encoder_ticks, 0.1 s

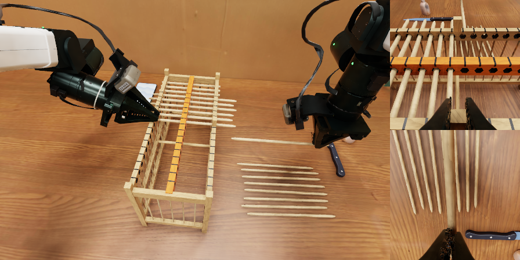R joints -4 104 92 -80 1 -94, 328 -281 160, -3 0 -100, 100 -1 -3, 5. L joints -3 110 83 -62 66 89, 351 80 187, -4 -91 -41, -100 4 0, 12. Camera 23 -31 523, 66 3 -75, 7 -100 2
1998,3236,3096,1141,2055,973,5,2017,3300,2994,1338,2796,3063,12

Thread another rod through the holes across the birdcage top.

2024,3193,3090,1154,2048,1016,0,2016,3315,3002,1328,2791,3069,0
